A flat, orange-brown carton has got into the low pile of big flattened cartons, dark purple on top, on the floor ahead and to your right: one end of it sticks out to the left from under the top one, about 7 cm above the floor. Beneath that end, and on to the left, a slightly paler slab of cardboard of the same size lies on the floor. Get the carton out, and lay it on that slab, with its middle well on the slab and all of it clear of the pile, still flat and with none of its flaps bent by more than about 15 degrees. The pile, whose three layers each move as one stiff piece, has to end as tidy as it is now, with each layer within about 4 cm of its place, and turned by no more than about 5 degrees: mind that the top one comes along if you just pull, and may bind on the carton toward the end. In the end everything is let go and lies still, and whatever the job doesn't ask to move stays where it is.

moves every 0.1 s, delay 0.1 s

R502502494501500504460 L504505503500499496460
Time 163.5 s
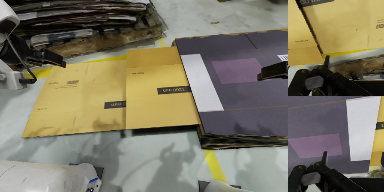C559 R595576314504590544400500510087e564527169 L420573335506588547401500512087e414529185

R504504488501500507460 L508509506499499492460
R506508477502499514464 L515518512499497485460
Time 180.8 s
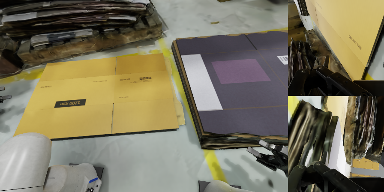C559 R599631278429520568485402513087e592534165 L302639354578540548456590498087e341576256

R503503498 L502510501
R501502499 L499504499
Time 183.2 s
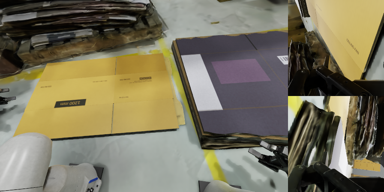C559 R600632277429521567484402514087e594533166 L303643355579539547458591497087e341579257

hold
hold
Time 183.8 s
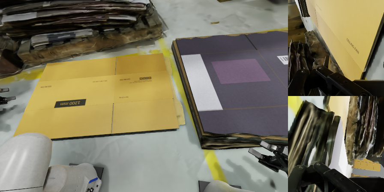C559 R600632277429521567485402514087e593533166 L303643355579539547458590497087e341579257

hold
hold
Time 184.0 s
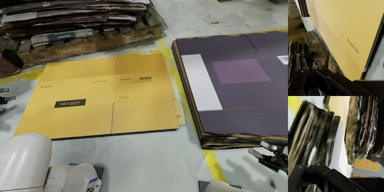C559 R600632277429521567485402514087e593533166 L303643355579539547458590497087e341579257

hold
hold
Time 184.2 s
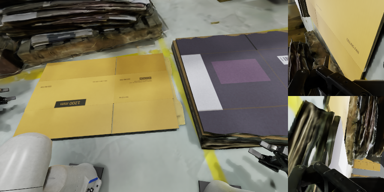C559 R600632277429521567485402514087e593533166 L303643355579539547458590497087e341579257

hold
hold
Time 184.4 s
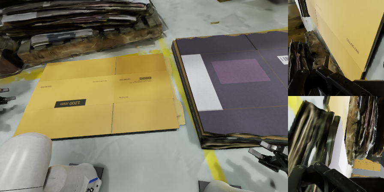C559 R600632277429521567485402514087e593533166 L303643355579539547458590497087e341579257

done
